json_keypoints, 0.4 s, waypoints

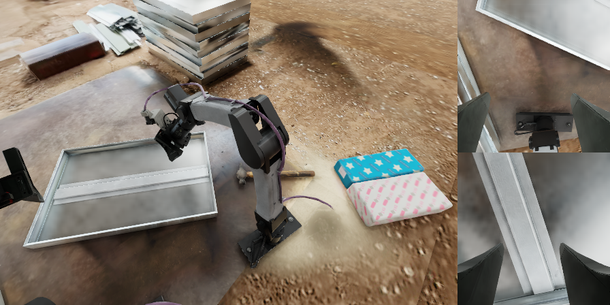R 403 -92 117, 32 54 -78, 74 -66 -15, 61. L 274 271 316, 47 1 -88, 0 -100 -1, 87. Camera -115 9 714, 53 -35 -78, -55 -84 0
{"right": {"points": [364.1, -156.6, 210.2, 372.5, -65.0, 123.1, 432.5, -118.6, 110.5]}, "left": {"points": [217.0, 270.2, 421.6, 273.5, 217.3, 315.4, 273.8, 324.3, 316.2]}}

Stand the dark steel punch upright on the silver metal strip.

{"right": {"points": [353.5, -287.9, 247.9, 373.1, -214.6, 146.4, 414.1, -284.6, 136.6]}, "left": {"points": [217.0, 270.2, 421.7, 273.5, 217.3, 315.5, 273.8, 324.3, 316.3]}}
